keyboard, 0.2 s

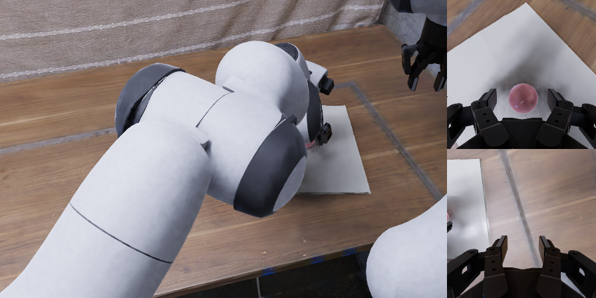R 420 661 878, 0 100 0, 100 0 -2, 43. L 188 813 887, 28 89 36, 80 0 -61, 68. Camera 855, 0 70 72, 100 0 0

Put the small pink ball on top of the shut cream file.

L> a8 r30 s11 x1
